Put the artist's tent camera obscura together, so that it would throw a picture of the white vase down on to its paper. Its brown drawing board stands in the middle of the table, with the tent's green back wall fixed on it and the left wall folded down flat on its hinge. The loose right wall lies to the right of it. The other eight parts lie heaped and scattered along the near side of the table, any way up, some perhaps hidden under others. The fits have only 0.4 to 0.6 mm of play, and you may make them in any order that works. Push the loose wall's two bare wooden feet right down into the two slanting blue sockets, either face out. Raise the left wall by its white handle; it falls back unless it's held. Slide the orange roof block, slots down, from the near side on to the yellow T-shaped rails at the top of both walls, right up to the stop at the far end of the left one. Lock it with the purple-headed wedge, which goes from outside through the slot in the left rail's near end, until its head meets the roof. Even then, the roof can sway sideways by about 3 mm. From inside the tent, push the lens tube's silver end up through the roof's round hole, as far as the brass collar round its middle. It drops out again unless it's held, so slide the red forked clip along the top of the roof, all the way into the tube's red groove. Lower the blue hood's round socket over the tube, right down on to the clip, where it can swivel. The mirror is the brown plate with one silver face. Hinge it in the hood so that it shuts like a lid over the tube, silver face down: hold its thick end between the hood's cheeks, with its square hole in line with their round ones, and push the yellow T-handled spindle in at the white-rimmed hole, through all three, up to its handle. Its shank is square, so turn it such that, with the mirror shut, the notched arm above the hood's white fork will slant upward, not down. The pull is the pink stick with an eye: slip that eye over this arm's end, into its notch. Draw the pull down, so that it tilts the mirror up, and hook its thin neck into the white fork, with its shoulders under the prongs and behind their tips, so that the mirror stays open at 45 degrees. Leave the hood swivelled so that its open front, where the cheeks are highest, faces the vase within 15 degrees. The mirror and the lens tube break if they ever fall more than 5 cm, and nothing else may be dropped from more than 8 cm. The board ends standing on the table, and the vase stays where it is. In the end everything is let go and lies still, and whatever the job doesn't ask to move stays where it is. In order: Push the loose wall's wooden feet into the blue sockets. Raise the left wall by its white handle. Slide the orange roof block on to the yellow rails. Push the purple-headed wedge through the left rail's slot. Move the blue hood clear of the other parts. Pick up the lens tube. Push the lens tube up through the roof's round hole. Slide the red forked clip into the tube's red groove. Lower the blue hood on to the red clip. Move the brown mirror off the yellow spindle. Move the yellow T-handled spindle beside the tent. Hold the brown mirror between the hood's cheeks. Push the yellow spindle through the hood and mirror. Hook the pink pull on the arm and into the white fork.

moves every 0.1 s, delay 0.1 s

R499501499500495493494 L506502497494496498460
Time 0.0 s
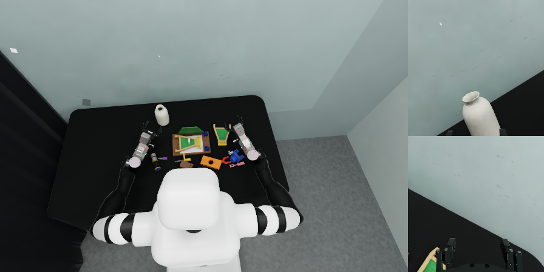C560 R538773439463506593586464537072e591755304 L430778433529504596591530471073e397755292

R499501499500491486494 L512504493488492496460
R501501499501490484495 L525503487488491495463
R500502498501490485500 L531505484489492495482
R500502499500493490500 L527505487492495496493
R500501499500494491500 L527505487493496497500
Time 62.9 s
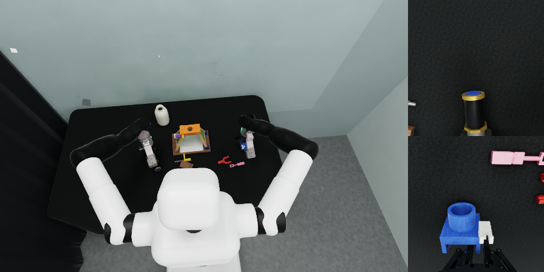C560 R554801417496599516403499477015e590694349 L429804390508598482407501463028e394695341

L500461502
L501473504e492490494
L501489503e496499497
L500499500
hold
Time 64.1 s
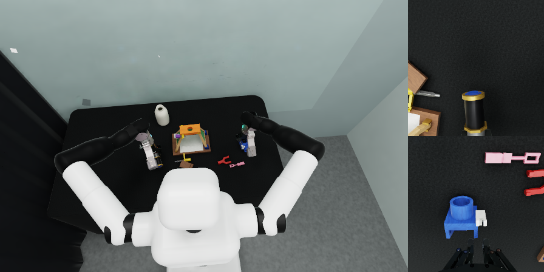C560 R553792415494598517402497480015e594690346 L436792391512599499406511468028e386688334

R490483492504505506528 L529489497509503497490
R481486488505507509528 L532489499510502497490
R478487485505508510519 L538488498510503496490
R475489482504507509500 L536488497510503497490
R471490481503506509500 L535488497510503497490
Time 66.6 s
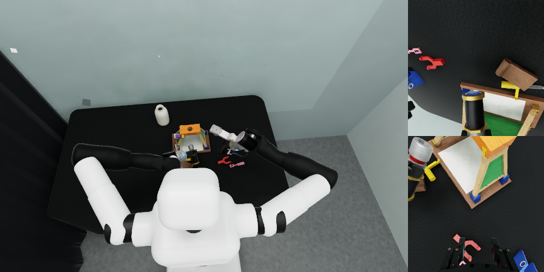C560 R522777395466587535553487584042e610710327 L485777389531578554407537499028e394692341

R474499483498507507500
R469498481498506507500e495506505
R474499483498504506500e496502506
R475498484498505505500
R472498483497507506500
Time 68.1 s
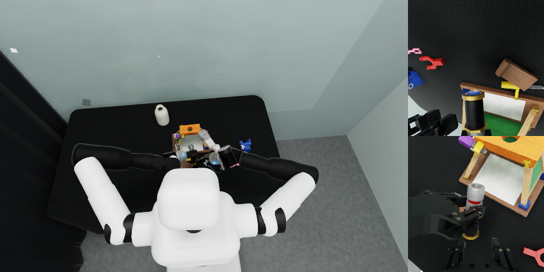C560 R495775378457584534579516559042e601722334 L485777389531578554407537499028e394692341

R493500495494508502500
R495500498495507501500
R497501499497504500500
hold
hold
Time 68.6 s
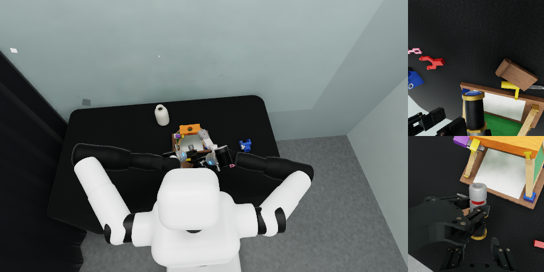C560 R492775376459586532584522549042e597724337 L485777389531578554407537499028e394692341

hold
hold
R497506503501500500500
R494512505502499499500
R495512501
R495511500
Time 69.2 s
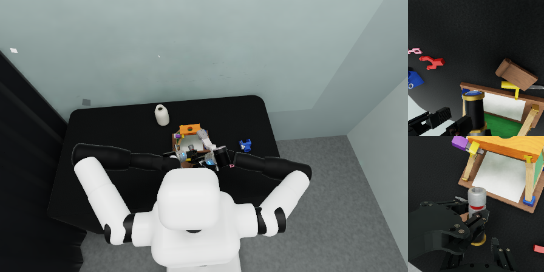C560 R491777378460585534584520549042e596725337 L485777389531578554407537499028e394692341

R495511502
R496512501
R497510501
R498506500
R497506500
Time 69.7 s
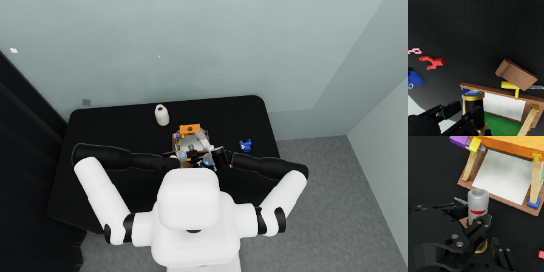C560 R489781379460585533584520550042e594727338 L485777389531578554407537499028e394692341

R497507501
R497508501e498499502
R497507500e499498502
R499504500500500500460
R500502500500500500460
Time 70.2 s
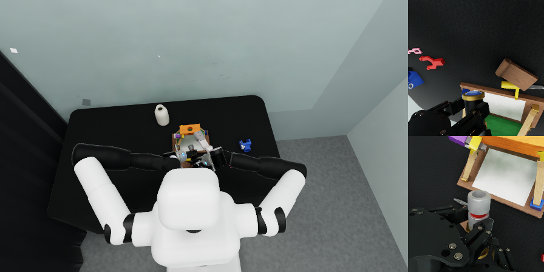C560 R487784380460585533584521550036e593727339 L485777389531578554407537499028e394692341

R500501500500500500471
R500501500500500500473
R500501500500500500473
R500501500500500500473
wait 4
L500499500500500500514
R500501499 L500499499500500500512
L497492494500500500511
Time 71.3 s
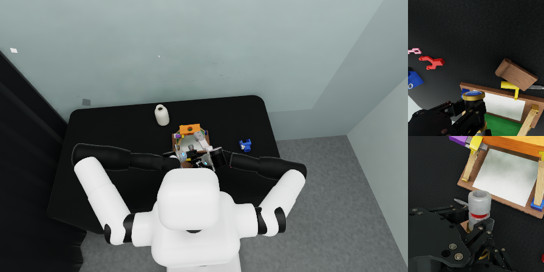C560 R487784380460585533584521550028e593727339 L485777389531578554407537499033e393692341

L493485490
L489476486
L488471482
L492480489
R512499501 L496488493501506502500
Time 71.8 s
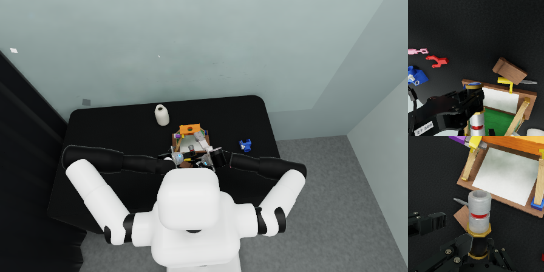C560 R487785380460585533584521550028e593727338 L482768383531578554407537499039e388687336

R525499502 L497490492501511505500
R537500504 L500493494501513505489
R539500503 L504498497501514505489
R534500503 L504501499501511505492
R533501503 L507503501501510505500
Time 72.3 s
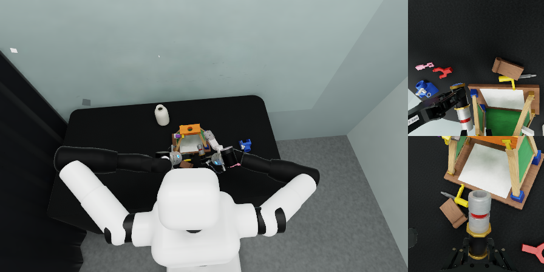C560 R499784381459585533584521550028e602723332 L482765379535580548406531517030e386683333

R535500502 L511507501501512505500e507501507
R538501503 L511508502501512504500e508503507
R538500503 L514511501501511504500
R539500502 L516513502501512505500
R538500502 L517515501500512505500
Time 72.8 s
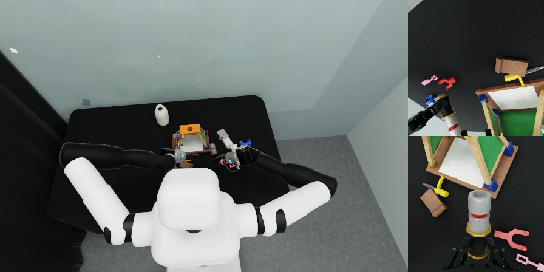C560 R515784382459585533584521550028e612716322 L488767380538582542410524536029e390683337

R538501502 L517515503500511505500
R539501503 L519517504500512505500
R540501504 L519518504501512505500
R539500504 L518519504501512505500
R540500503 L519519503500512505500
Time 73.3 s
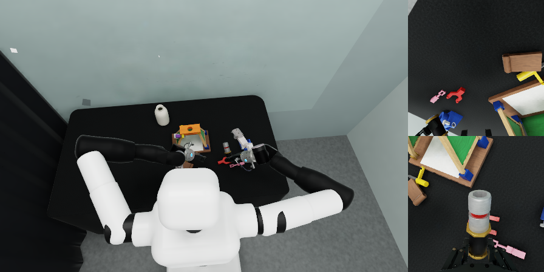C560 R535784384459585533584521551028e619707309 L499776381540585533419515557029e401683345

R539501503 L519518504500511505500
R539501503 L521520505501513506500
R539501502 L522523506501514506500
R531501502 L516518505500510505500e522510508
R516501501 L514516504500510505500
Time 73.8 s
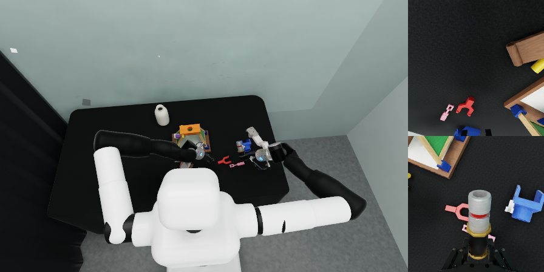C560 R552784386459585533584520550028e622701301 L509785384538589525433508574029e415686351

R504501500 L516514504501512504500
L515513504501511504500
L507510503500506503500
L506508502500506503500
L505508502501507503500e508509502
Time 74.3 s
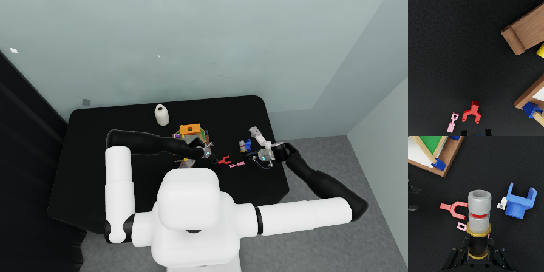C560 R554784386460585533584520550028e622701300 L516790385537591519446504584029e424689353

L506507502501507503500e507511501
L506506501500506502500
L506505502500506502500
L503504502500503502500
L502505502501507504500
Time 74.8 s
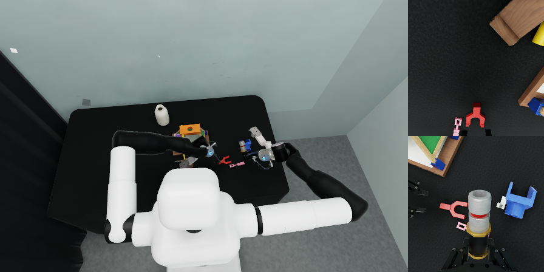C560 R555784386460585533584521550028e622701300 L519793386535592515456502590029e428691354

L503506501501513505500e511506501
L502504502501511504500e507508500
L502502501500503501500
hold
hold
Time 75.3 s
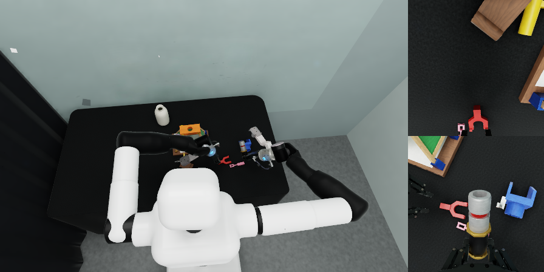C560 R555784386460585533584521550028e622700300 L520795386532594512468499595029e432693354

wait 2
L503510502
L506519503499500501500
L508526502
L508526503e510528498
L506523502e505528497
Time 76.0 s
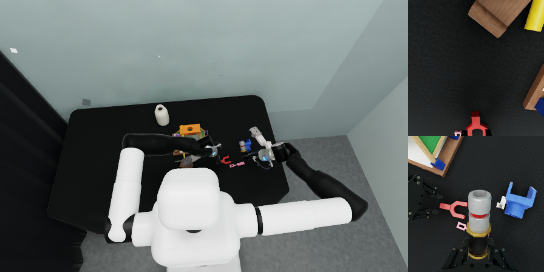C560 R555784386460585533584521550028e622700300 L522802388531594511468499595029e436698354

L507519499
L504510499499499499472
L502503499500500500472
L499501501500500500483
L499500501500500500488
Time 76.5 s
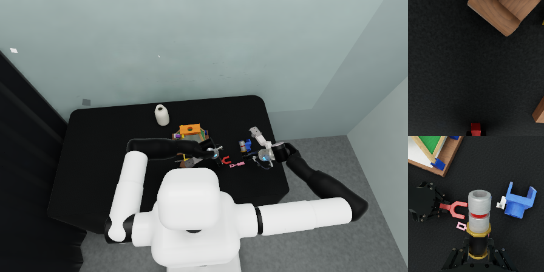C560 R555784386460585533584521550028e622700300 L524808388531594511468500595013e438705353

L499500501500500500488
L499500501500500500488
L499492500
L499483501
L501469501e488492501
L501461502e486489501
L503473502
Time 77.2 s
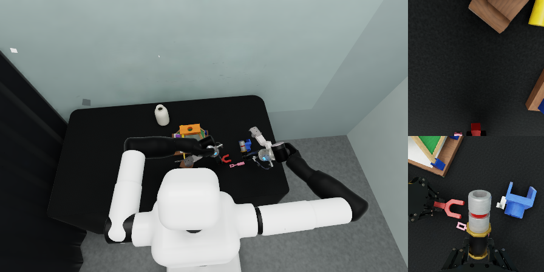C560 R555784386460585533584521550028e622700300 L523800388531595510468500595013e435702354

L502489502
hold
hold
R492501501507504501490 L492490502500499500490
R485502503514508501490 L484481505501498500490
R473506499513507501490 L477474510
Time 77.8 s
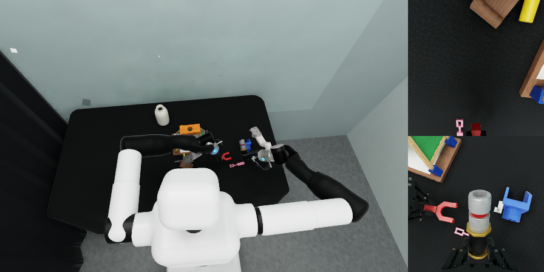C560 R553784388461582542587517547028e622701299 L522793388531594511467500594013e431699354

R466508499512506501490 L475474509500499499490
R466507500510504501490 L478477509
R464507499508503501490 L477479509500499500490
R463506504508504501490 L476478509
R457507503508503502490 L473477511501499500490
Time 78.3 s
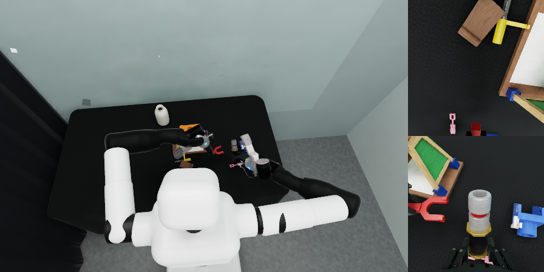C560 R540787390467571562592508539028e620706304 L510782392531594511465501594013e420691352

R471505500505502501490 L483485507
R472505500505502501490 L482486507
R468505506508503501490 L478484507500499500490
R458507505508503502490 L471480512
R474506502504502501490 L482487506
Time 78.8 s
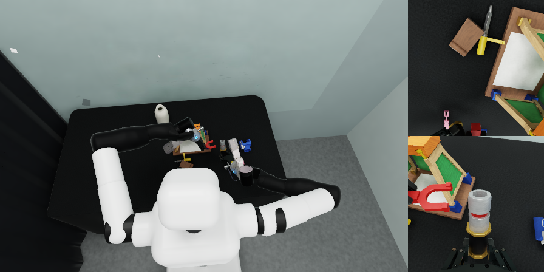C560 R524789392470561573594505534028e614720314 L499773396532594512464500593013e411685350

R473505502504502501490 L481488508
R470505508507504500490 L476487508500499500490
R459506506508503502490e467540515 L469483513e483481489
R474505503505502501490e478527506 L481489507e491485493
R475506504504503501490 L479490509
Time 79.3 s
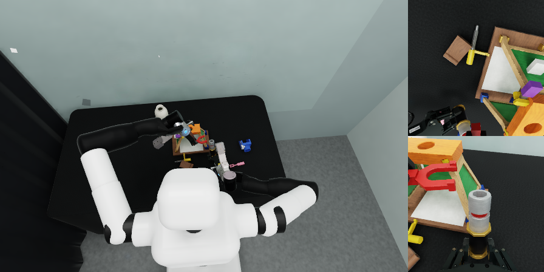C560 R510792395473552581595502530028e602735322 L488767399532594513462500593013e404679345

R470504510508504500490 L475489509
R460505509509504501490 L468486514500498500490
R475505504505503501490 L480491510
R476504506506503501490 L479493511
R472504513509505501490e462527498 L473493511500499499490
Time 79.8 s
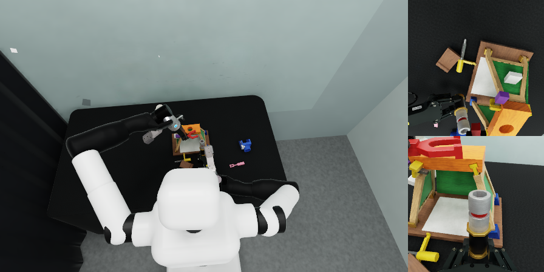C560 R498794399479541588597500523028e587747326 L477762403532594513462500592013e399675342

R463506512510505501490e452531496 L466492516
R469506516512508501490 L470501518501497500490
R473504521515509501490 L474510521501497500490
R483503513509505501490 L484510512
R492503514503502500490e482509492 L497510505
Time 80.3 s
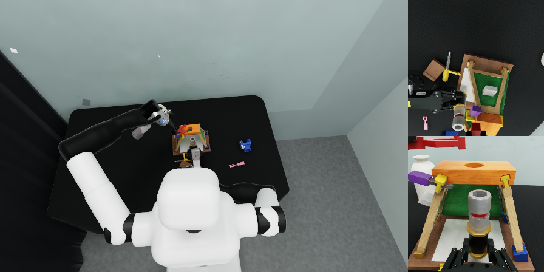C560 R484795407489521597599498512028e566757325 L464761411532594515459500591013e396675339

R497500520e488507492 L506509503
R498500520501502501490 L508510503
R498499516 L507508502
R497497511 L505505501
R498496510 L503502501
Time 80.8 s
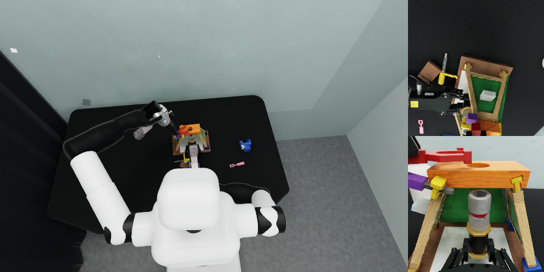C560 R482796414490519598599498510028e560759324 L465766412532594515458500591013e398677341

R497497509e494502497
R497496509e494503496
R498499507
R499499508
R498498508
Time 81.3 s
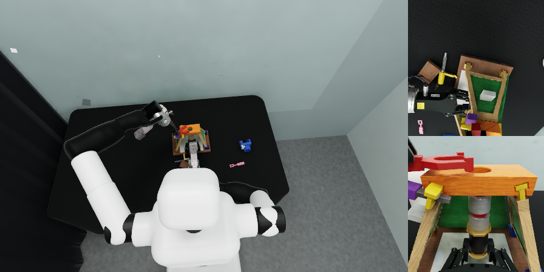C560 R482796418490519598599498510028e558760323 L466766412532594515458500591013e398677341

R498496507
R497496504
R498497502
R498497501
R498497501
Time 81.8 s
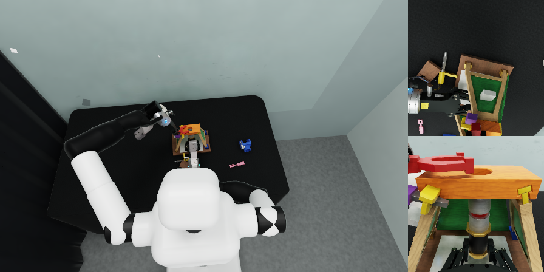C560 R482796420490519598599498510028e557759324 L466766412532594515458500591013e398677341

R498497501
R498498501
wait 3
R500499500
R500498500
R500497500501500499490
R501497500
hold
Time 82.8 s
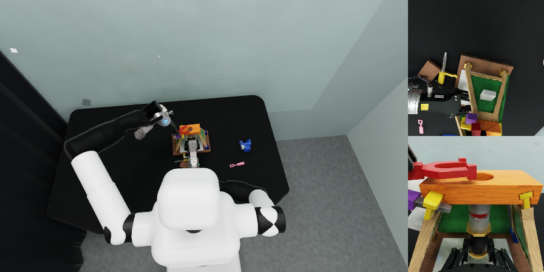C560 R481795421490518598599498510028e557759324 L466766412532594515458500591013e398677341

R500499499
R501498500
R501498500
R501498500
R501498500
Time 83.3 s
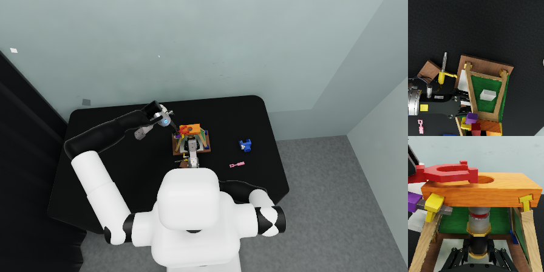C560 R481794421490518598599498510028e557759325 L466766412532594515458500591013e398677341

R501498500
R501498500
R501495500
R501493500e503502495
R502494501e503503495
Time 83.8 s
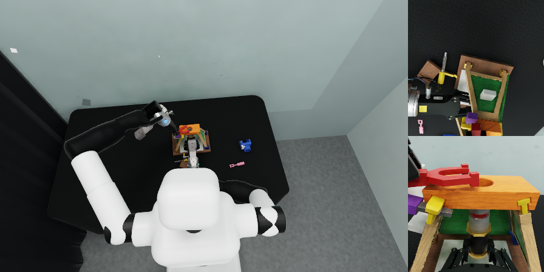C560 R481793420490518598599497510028e558759325 L466766412532594515458500591013e398677341

R502496500
R501494499
R501495500
R502495500
R502493500
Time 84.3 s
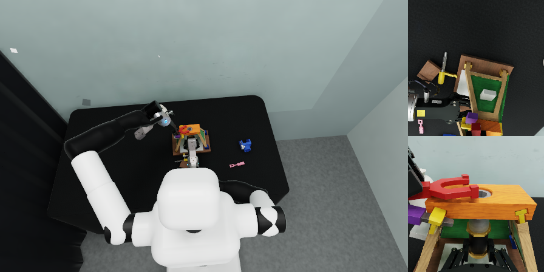C560 R480790420490518598599498510028e558760324 L466766412532594515458500591013e398677341

R502494500
R501494500
R502494500
R501495501e501503495
R502495501e501503494
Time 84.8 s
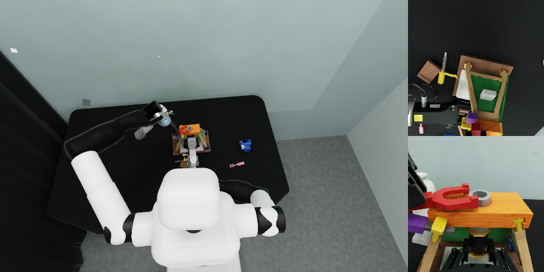C560 R480787420490518598599498510028e559759324 L466766412532594515458500591013e398677341

R501495499
R500494499
R501494500
R502494500
R502495500
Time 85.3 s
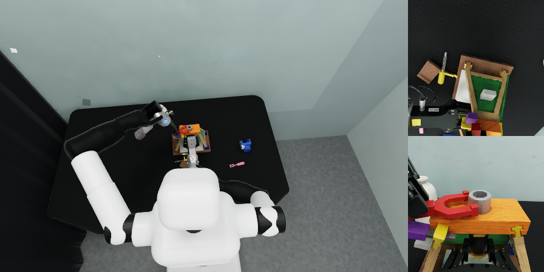C560 R480785420490518598599498510028e559760323 L466766412532594515458500591013e398677341

R502495500
R502494500
R501494500e501503494
R501497500e500503494
hold
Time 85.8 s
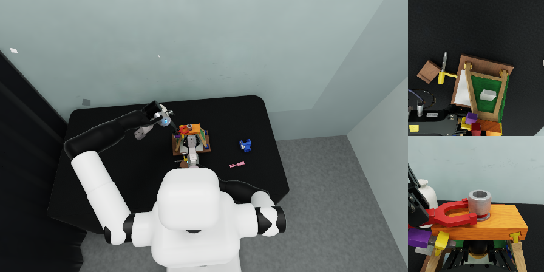C560 R481782420491518598599497510028e560760322 L466766412532594515458500591013e398677342

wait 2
L500501500
L501501500
L502502501
L502502502
L502502502500499500490
L503502501
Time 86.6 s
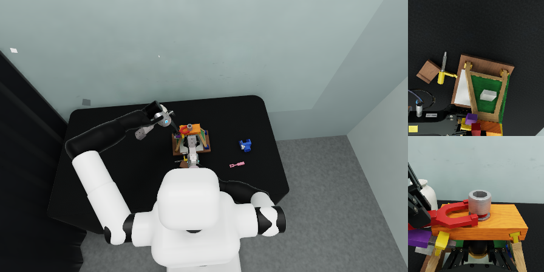C560 R481782420491518598599497510028e560761322 L467767413532594514458500591013e399677342

L502501501
L501501501
L501500501
L502500500
L502500501
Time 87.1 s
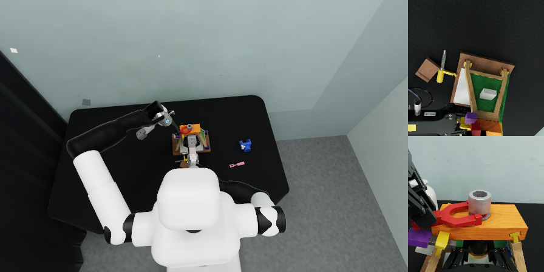C560 R481782420491518598599497510028e560761322 L468767413532594515458500591013e399678343

hold
L502500502
L504500502
L505500502
L505500502
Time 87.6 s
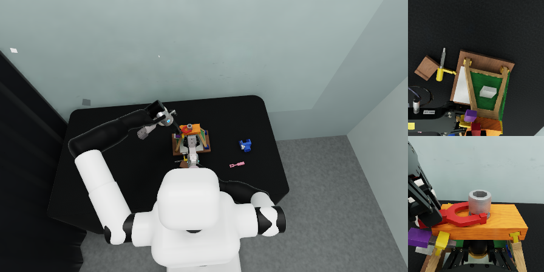C560 R481782420491518598599497510028e560761322 L469767414532594515458500591013e400678343

L505500502
L505500502
L504500502
L504500502
L505500503
